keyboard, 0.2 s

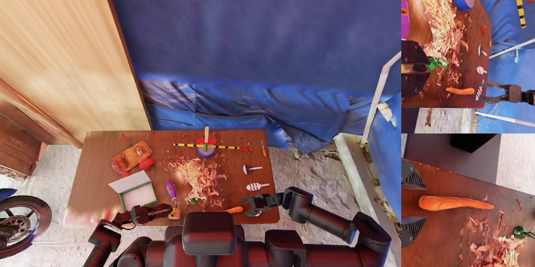R 232 1213 142, -49 87 -9, -18 0 98, 45. L -177 1144 127, 86 44 28, 30 2 -95, 11. Camera 1268, -1 90 44, 100 1 0

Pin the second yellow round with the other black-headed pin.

L> f6 x11
